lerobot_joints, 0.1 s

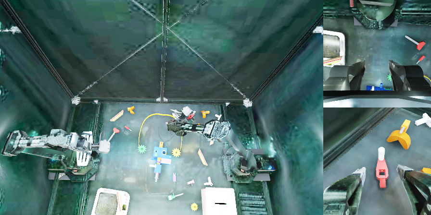R joints -25 38 3 -52 85 138, 309 -182 39, 57 -65 -50, -75 -66 -1, 46. L joints -3 -44 26 1 102 -4, 1 336 276, 1 -8 -100, 100 2 1, 40. Camera -226 20 1231, 44 -2 -90, 1 -100 2
{"right_j1.pos": -25.4, "right_j2.pos": 38.2, "right_j3.pos": 3.3, "right_j4.pos": -51.8, "right_j5.pos": 84.9, "right_j6.pos": 138.0, "right_grip.pos": 88, "left_j1.pos": -3.1, "left_j2.pos": -43.8, "left_j3.pos": 26.4, "left_j4.pos": 0.8, "left_j5.pos": 102.3, "left_j6.pos": -4.3, "left_grip.pos": 76}

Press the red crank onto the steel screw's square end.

{"right_j1.pos": -26.8, "right_j2.pos": 39.2, "right_j3.pos": 5.1, "right_j4.pos": -52.6, "right_j5.pos": 82.8, "right_j6.pos": 139.0, "right_grip.pos": 87, "left_j1.pos": -3.1, "left_j2.pos": -43.8, "left_j3.pos": 26.4, "left_j4.pos": 0.8, "left_j5.pos": 102.3, "left_j6.pos": -4.3, "left_grip.pos": 78}
